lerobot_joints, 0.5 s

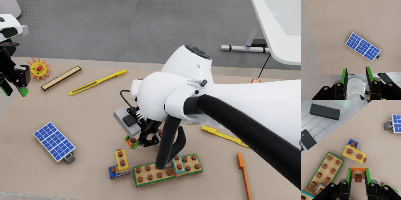R joints 36 1 10 -126 38 131 -118, 344 54 123, -21 45 -87, 67 71 20, 30. L joints 8 -31 -9 -131 -5 102 2, 396 383 264, 0 0 -100, 1 -100 0, 42. Camera 7 -29 738, 63 5 -77, 8 -100 0
{"right_j1.pos": 35.9, "right_j2.pos": 0.9, "right_j3.pos": 9.6, "right_j4.pos": -125.7, "right_j5.pos": 37.9, "right_j6.pos": 131.3, "right_j7.pos": -118.0, "right_grip.pos": 35, "left_j1.pos": 7.9, "left_j2.pos": -31.4, "left_j3.pos": -8.7, "left_j4.pos": -131.2, "left_j5.pos": -5.0, "left_j6.pos": 101.9, "left_j7.pos": 2.3, "left_grip.pos": 48}

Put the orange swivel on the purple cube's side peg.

{"right_j1.pos": 28.2, "right_j2.pos": 1.7, "right_j3.pos": 2.8, "right_j4.pos": -128.0, "right_j5.pos": 56.1, "right_j6.pos": 119.8, "right_j7.pos": -132.8, "right_grip.pos": 0, "left_j1.pos": 7.9, "left_j2.pos": -31.4, "left_j3.pos": -8.7, "left_j4.pos": -131.2, "left_j5.pos": -5.0, "left_j6.pos": 101.9, "left_j7.pos": 2.3, "left_grip.pos": 48}
